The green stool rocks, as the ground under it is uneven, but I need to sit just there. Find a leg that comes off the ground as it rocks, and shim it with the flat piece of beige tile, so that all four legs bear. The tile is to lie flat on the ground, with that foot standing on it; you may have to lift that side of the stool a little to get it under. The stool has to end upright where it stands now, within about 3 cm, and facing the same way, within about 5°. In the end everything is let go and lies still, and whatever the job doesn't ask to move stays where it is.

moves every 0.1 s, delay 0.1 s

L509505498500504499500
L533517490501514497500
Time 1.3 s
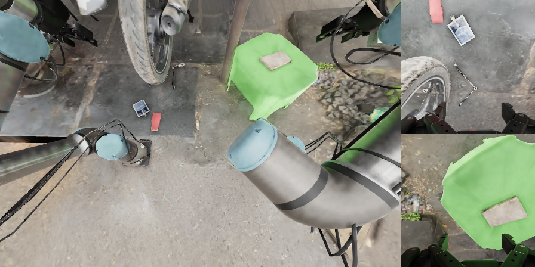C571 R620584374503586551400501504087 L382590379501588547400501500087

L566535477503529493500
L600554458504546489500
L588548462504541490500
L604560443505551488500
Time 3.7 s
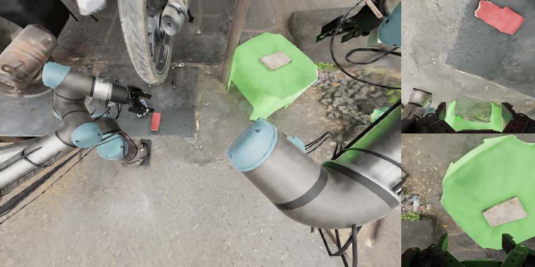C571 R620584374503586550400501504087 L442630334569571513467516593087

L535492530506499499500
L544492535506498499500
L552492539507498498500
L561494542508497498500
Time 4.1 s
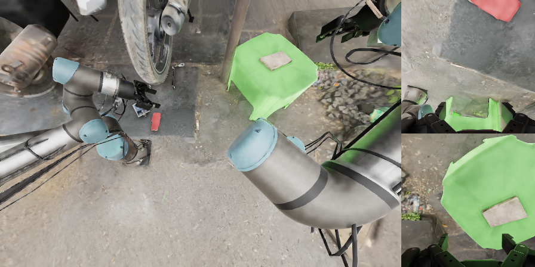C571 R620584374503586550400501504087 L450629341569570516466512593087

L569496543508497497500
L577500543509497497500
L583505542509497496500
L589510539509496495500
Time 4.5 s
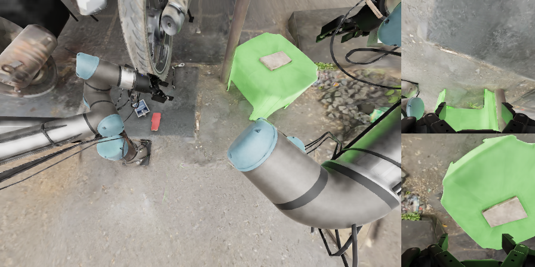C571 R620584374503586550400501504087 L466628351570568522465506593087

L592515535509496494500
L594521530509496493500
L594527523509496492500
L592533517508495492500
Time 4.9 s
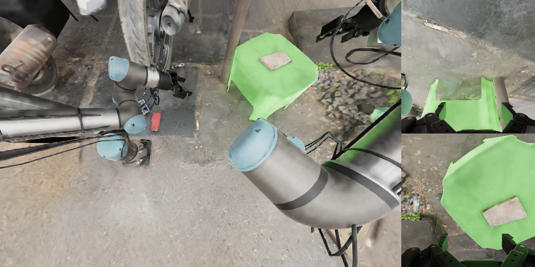C571 R620584374503586550400501504087 L487631360572563529462501593087

L589539510508495491500
L583543504507495490500
L577547498506495490500
L569549493506496490500
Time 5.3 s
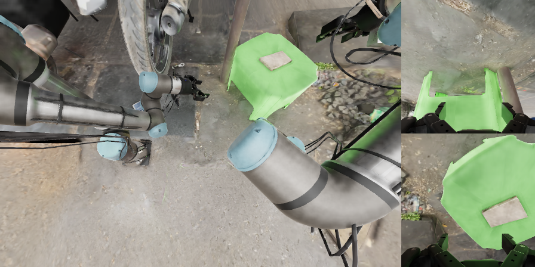C571 R620584374503586550400501504087 L509640363575556536459498591087

L560551489505496490500
L551551485504496490500
L543550483503496490500
L534547482503496491500
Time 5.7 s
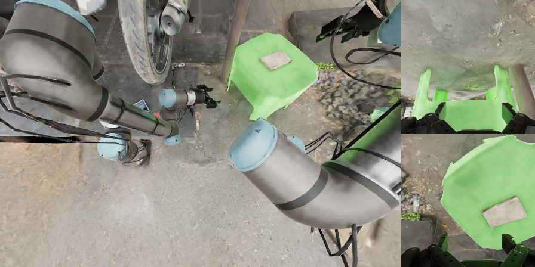C571 R620584374503586550400501504087 L524652361578548540456497590087

L527544483502497491500
L520539484502497492500
L515533486501498493500
L510527489501498495500
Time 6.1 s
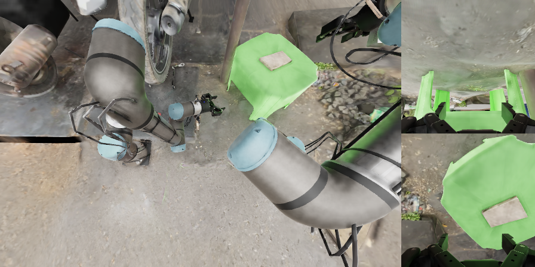C571 R620584374503586550400501504087 L531663357580541543453498588087

L507519492500498496500
L504512495
L503506497
L502503498
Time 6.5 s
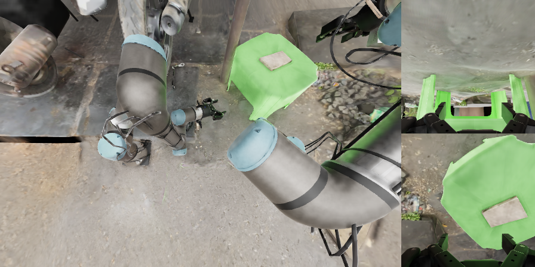C571 R620584374503586550400501504087 L533669354581538544452500588087

hold
hold
hold
hold
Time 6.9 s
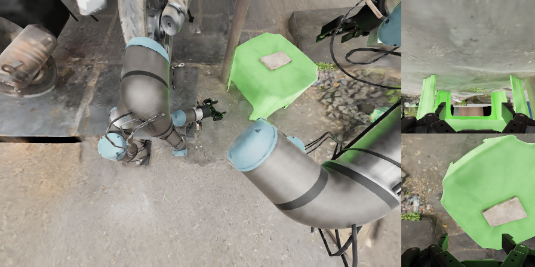C571 R620584374503586551400501504087 L533669354581538545452500588087

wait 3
R500500500500499500500
R499501501499496499500
R498502503497491497500
R497504505495486495500
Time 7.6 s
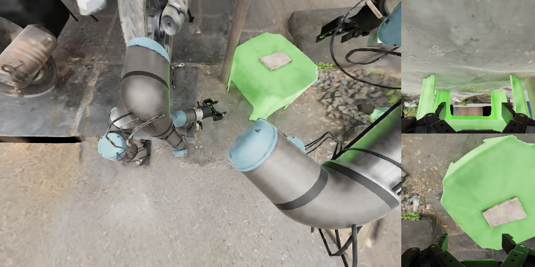C571 R620584374503586550400502503087 L534669354581538545451500587087

R495505507494479493500
R493507509492473492500
R491509511491467491500
R489511513490462490500
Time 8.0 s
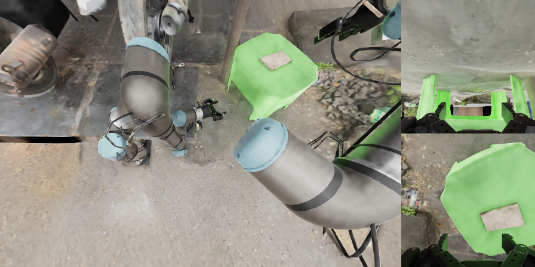C571 R619586375500589546401506487087 L534669354581538545452500587087

R488512515489457489500
R486514516489453488500
R484515518489449488500
R483516518489446489500
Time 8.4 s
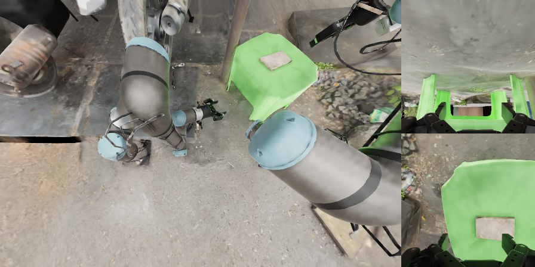C571 R617588379494593537412512454087 L534669354581538545452500587087

R481517519489444489500
R480518519489443490500
R479519519490442492500
R478520518490443493500
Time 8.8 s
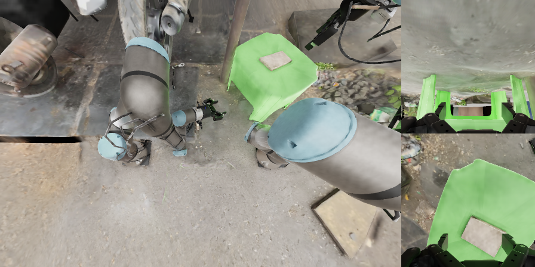C571 R612592383488596524443513419087 L534669354581538545452500587087

R478520518491444494500
R478519516491447496500
R478518515492450497500
R479517514493454498500
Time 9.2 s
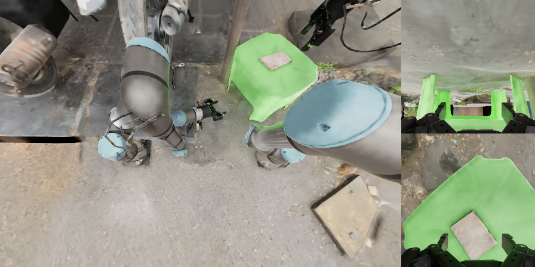C571 R607597387485598510487508401087 L534669354581538545452500587087

R481516512493459499500
R484514510494465499500
R487511508495472500500
R490508506497480500500
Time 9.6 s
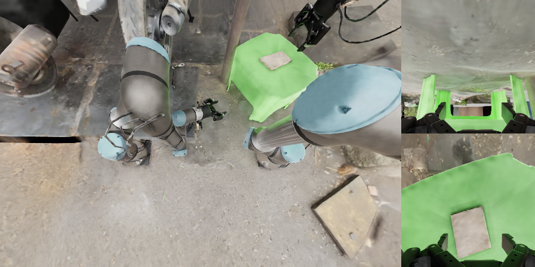C571 R602601390485599499522502403087 L534669354581538545452500587087

R494505504498487500500
R496503502499492500500
R498502501499496500500
hold
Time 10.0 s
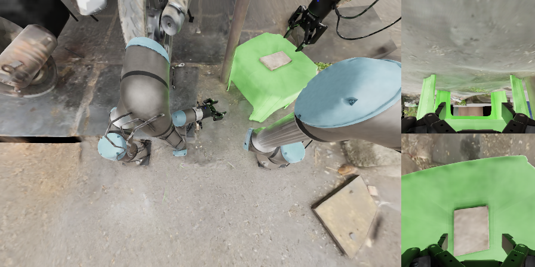C571 R601602392485599495535500406087 L534669354581538545452500587087

hold
hold
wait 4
R502504501 L505500501501501500490
R503508502 L509499501501502500490
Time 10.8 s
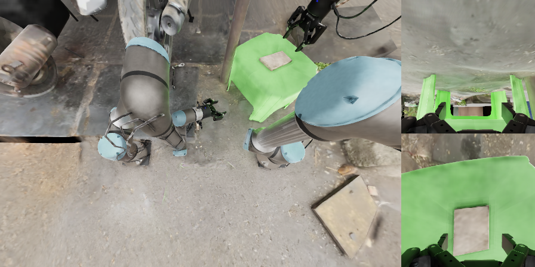C571 R600603392485599494536500407087 L534669354581538545452500587087

R504512502 L514499502501502500481
R505516503 L516499502500503500481
R506517503 L518499502500503500479
R506518503501500500500 L519499502500503499481
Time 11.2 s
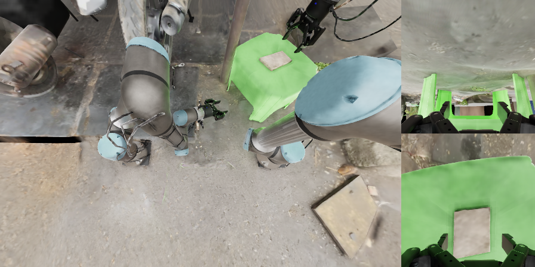C571 R601605392485599494536500407087 L536669354582537544453500588074

R506519503 L519499502500503499478
R506519503 L519499502500503499480
R506519503 L519499502500503500479
R505518503 L520499502500503500480
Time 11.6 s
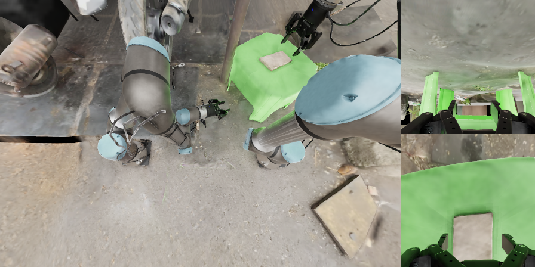C571 R602609393485599494536500407087 L541669355583537542455500589054

R504518502 L520499502501503500479
R504519502 L520499502501503500481
R503519502 L520499502501503500479
R503519501 L519499502500503500480
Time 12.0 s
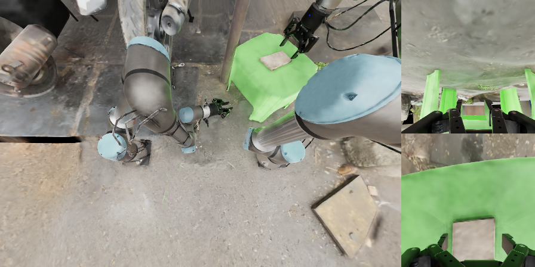C571 R603614393486599495536500407087 L546668355584536540457500590035

R502516501 L519499502500503499478
R502514501 L519500502500503499480
R501512500 L519500502500503499478
R501510500 L520500502500503500481
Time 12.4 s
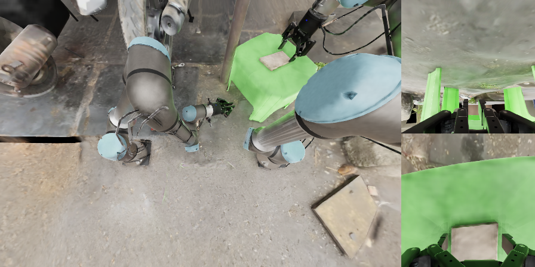C571 R604618394486599495536500407087 L550668356585536538459500591015

R501507500 L520499502500503500489
R501505500 L520499502501502500491
R501503500500499500460 L519499503
R501502500500499500460 L519499503501502500500
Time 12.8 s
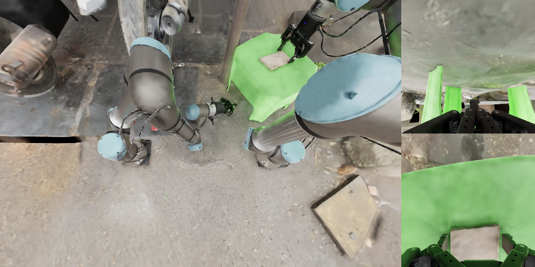C571 R604619394485599495536500407087 L555668356586536536461500592000

R501497500500499500460 L519499503
R500493500 L519499502
R500488500500500500460 L519499502500502500500
R500484500500500500460 L519499502
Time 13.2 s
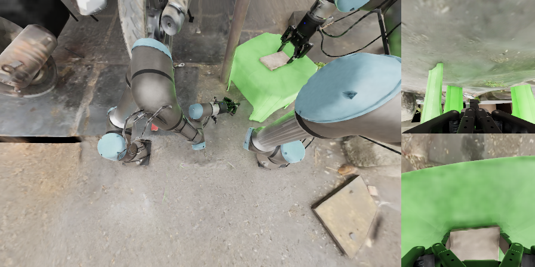C571 R604619394485599495537500407080 L559668357587535535462500593000

R500481500500500500460 L520499502500502499500
R500481500 L519499502
R500484500 L515500502
R500485500 L514500502500502500500
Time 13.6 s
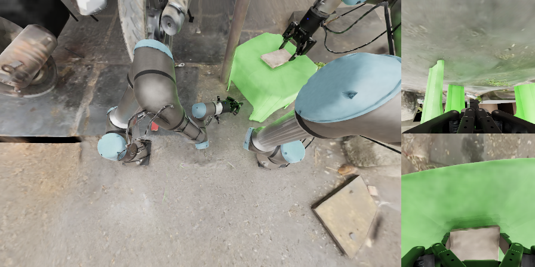C571 R604615394485599495537500407080 L564668357587535534463500593000

R500485501 L513500502
R500486501 L512500501
R500486501 L512500501
R500487500 L511499501500502500500
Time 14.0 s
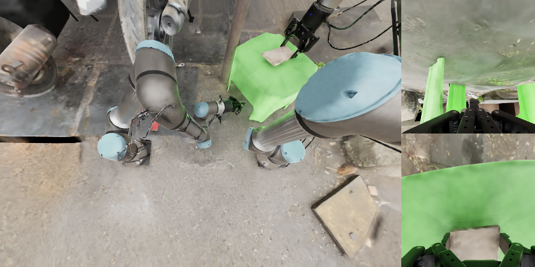C571 R604612394485599495537500407080 L567668358588535533465500594000

R500488500 L511499501
R500489500 L510499501
R500491500 L509500501
R500494500 L508500501
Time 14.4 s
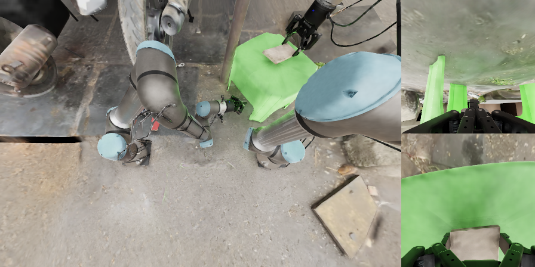C571 R604610394485599495537500407080 L570667358588535532466500594000

R500496500 L507500501
R500497500 L507500501
R500498500 L506500501
L506500501501501500500
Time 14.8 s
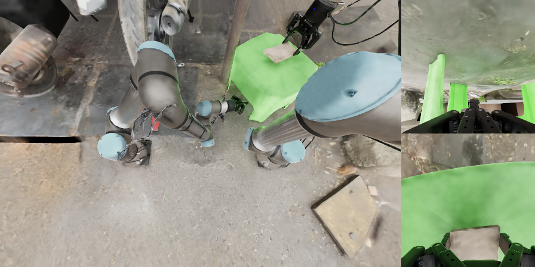C571 R604609394485599495537500407080 L572667358588535532466500594000

L505500501
L504500501
L504500501
L504500500
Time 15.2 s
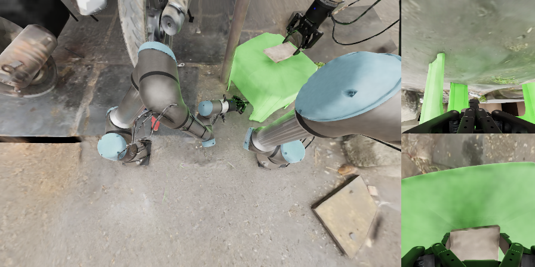C571 R604609394485599495537500407080 L573667358588535532466500594000

L504500500
L504500500
L505500500
L505500500
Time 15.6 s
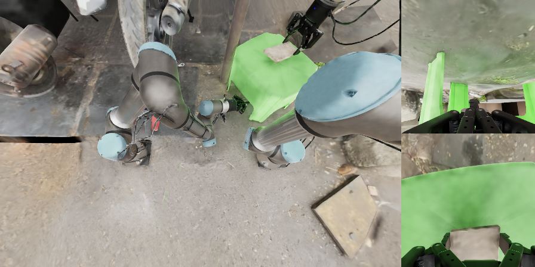C571 R604608394485599495537500407080 L574667359588534532467500594000

L505500500500501500500
L505500500
L504500500
L502500500
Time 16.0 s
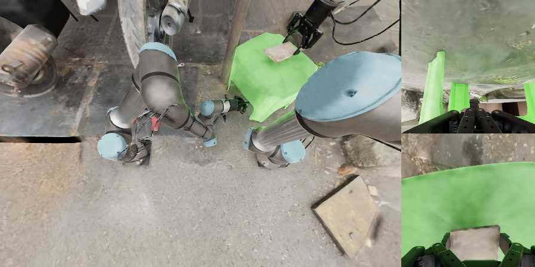C571 R604608394485599495537500407080 L575667359589534531467500594000

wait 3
L500496500
L500492500
L501489501
L501486501
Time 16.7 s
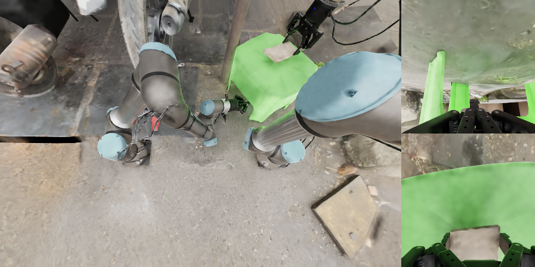C571 R604609394485599495537500407080 L575667359589535531467500595000

L501486502
L502486503
L502486503
L502486503
